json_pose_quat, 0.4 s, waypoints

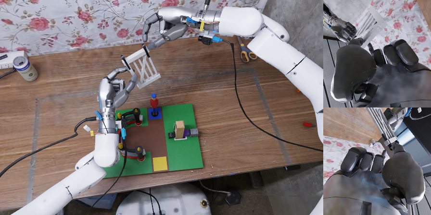R 621 -11 453, -30 68 -67, -95 -29 14, 23, tips -67 -148 224, -63 -180 226, -24 -140 128, -9 -151 127, 10 -155 115. L 589 44 357, 31 -93 20, 95 28 -17, 11, tips -62 162 205, -62 182 206, -31 151 116, -11 156 108, 6 158 101. Camera 112 38 1037, 45 -8 -89, -17 -98 0
{"right": {"position": [0.621, -0.011, 0.453], "rotation": [0.187, -0.718, 0.566, 0.360], "gripper": 0.023, "thumb": [-0.067, -0.148, 0.224], "index": [-0.063, -0.180, 0.226], "middle": [-0.024, -0.140, 0.128], "ring": [-0.009, -0.151, 0.127], "little": [0.010, -0.155, 0.115]}, "left": {"position": [0.589, 0.044, 0.357], "rotation": [0.588, 0.323, 0.542, -0.507], "gripper": 0.011, "thumb": [-0.062, 0.162, 0.205], "index": [-0.062, 0.182, 0.206], "middle": [-0.031, 0.151, 0.116], "ring": [-0.011, 0.156, 0.108], "little": [0.006, 0.158, 0.101]}}

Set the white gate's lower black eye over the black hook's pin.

{"right": {"position": [0.623, -0.015, 0.458], "rotation": [0.188, -0.717, 0.567, 0.360], "gripper": 0.027, "index": [-0.063, -0.179, 0.226]}, "left": {"position": [0.590, 0.044, 0.357], "rotation": [0.592, 0.322, 0.539, -0.506], "gripper": 0.000}}
